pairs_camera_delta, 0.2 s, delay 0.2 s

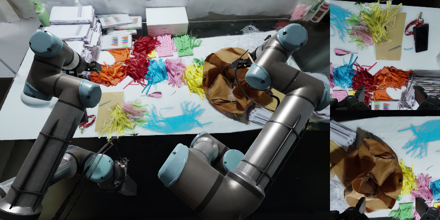R 363 -191 806, 0 5 100, -100 3 -1, 88. L -350 -171 803, -4 5 100, -99 10 -4, 88. Camera 1026, 1 -50 -87

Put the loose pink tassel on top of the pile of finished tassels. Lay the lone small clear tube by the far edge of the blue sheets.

R: position x=-19 y=+15 z=+112 rotation rx=-23.2 ry=+1.8 rz=-6.6 grip=-28 | L: position x=+99 y=+1 z=+107 rotation rx=-7.4 ry=-8.4 rz=-29.9
